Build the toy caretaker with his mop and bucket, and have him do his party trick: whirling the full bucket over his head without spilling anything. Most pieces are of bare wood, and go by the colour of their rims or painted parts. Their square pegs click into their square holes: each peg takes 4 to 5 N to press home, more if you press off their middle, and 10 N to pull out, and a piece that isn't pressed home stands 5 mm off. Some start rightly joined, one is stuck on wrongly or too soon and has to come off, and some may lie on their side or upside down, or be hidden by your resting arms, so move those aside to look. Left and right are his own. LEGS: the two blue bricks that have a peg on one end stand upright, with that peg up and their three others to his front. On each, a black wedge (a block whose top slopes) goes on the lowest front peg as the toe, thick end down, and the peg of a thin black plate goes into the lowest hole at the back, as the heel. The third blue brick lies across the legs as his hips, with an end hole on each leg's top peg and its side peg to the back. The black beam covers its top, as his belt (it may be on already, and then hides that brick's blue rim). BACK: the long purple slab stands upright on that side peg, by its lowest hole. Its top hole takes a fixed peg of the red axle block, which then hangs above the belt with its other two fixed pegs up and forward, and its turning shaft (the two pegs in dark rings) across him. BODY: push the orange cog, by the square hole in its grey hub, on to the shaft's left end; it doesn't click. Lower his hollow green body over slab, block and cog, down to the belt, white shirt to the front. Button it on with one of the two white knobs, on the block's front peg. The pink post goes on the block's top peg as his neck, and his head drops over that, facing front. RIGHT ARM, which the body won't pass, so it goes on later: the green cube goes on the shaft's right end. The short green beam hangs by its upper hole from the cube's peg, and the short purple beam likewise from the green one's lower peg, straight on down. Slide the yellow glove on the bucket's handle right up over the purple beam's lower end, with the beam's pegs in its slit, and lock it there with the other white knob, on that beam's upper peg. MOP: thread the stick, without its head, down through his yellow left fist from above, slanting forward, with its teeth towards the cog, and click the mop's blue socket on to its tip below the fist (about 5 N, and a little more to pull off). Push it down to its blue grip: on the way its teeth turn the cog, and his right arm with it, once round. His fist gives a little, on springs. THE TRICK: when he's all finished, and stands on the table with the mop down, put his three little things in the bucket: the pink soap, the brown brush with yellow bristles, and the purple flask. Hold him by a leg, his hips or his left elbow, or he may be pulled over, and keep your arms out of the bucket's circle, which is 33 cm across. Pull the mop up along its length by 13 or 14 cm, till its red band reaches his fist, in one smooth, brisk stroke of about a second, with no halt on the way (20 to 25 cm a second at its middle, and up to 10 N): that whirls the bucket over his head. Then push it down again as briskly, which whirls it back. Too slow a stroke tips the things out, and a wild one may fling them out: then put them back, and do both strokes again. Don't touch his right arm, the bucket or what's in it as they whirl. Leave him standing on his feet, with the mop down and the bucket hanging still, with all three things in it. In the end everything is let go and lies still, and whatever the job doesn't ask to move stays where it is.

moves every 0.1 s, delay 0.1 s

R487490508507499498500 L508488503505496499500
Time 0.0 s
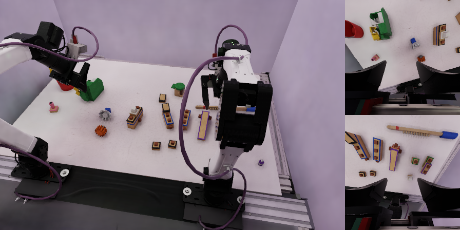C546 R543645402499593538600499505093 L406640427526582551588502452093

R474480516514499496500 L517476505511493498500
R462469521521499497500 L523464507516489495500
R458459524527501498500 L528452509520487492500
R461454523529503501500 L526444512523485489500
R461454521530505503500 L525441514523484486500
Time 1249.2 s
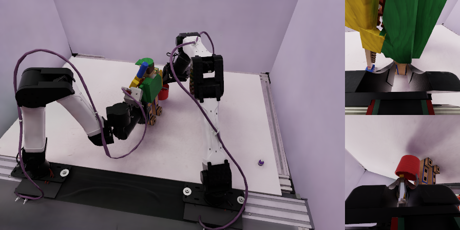C546 R488658454461591516520525405013 L472657419532502595595499468032

R500513501497502499490 L492518499498498509490
R500513501497502499490 L492518499498498509490
R500513501497503499490 L492518499498498509490
R500512501498502499490 L492518499498498509490
R500510501 L492518499498498509490
R501508501 L492518499498498509490
R501509500 L492518499498498509490
R501509499 L492518499498498509490
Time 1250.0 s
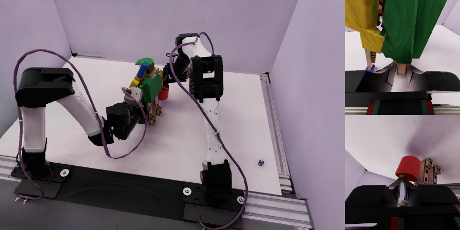C546 R488659454461591516519525405013 L472657419532502595595499468032

R501509499 L492518499498498509490
R501509499 L492518499498498509490
R501508499 L492518499498498509490
R501508499 L492518499498498509490
R501508499 L492517499498498509490
R501508499 L492518499498498509490
R501508499 L492518499498498509490
R501508499 L492518499498498509490
R501508499 L492518499498498509490
R501508499 L492518499498498509490
R501508499 L492518499498498509490
R501508499 L492518499498498509490
R501507499 L492517499498498509490
R500505500 L492518499498498509490
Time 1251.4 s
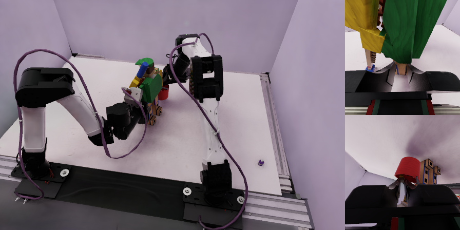C546 R488661454462591515519524405013 L472657419532502595595499468032

R500502500 L492518499498498509490
L492518499498498509490
L492518500498498509490
L492518499498498509490
L492518499498498509490
R500500500 L492518499498498509490
L492518499498498509490
L492518499498498509490
R500500500500500500514 L492518499498498509490
R500500500500500500508 L492517499498498509490
R500500500500500500507 L492518499498498509490
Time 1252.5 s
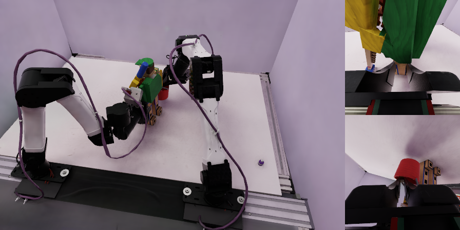C546 R488661454462591515518523405023 L472657419532502595595499468032

L492518499498498509490
L492518499498498509490
L492518499498498509490
L492518499498498509490
L492518499498498509490
L492518499498498509490
R503492499 L492518499498498509490
R505485497 L492518499498498509490
R508476496 L492518499498498509490
R511468496 L492517499498498509490
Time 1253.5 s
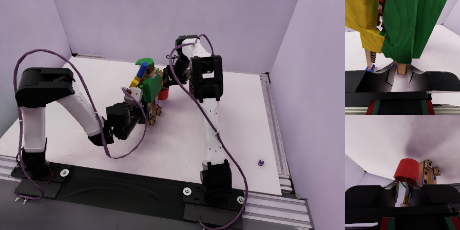C546 R488661454462591514519522404021 L472657419532502595595499468032

R523464493501503500500 L492518499498498509490
R534467487499506499500 L492518499498498509490
R534476486498506499500 L492518499498498509490
R540471482500509499521 L492518499498498509490
R540468479501511499521 L492518499498498509490
